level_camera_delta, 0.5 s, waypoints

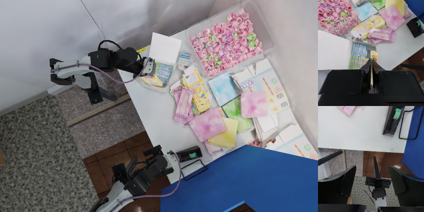R -4 1012 -196, 43 87 24, 49 0 -87, 86. L -36 922 214, 83 54 -13, -15 -1 -99, 2. Camera 1284, 0 100 7, 100 0 0

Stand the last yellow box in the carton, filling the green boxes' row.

R500500500500500500501 L496579498502513526498
